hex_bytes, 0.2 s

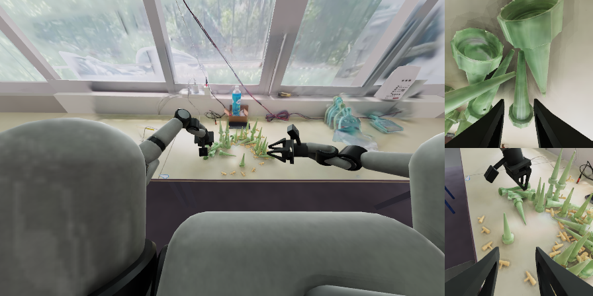R 211 395 376, -85 39 36, 39 0 92, 39. L -86 507 520, 9 96 28, -99 10 -2, 32. Base. Camera 531, 0 71 70, 100 0 0

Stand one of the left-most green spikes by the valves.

7F589D6BD8198177E28DA80B804817800800800A58800800800
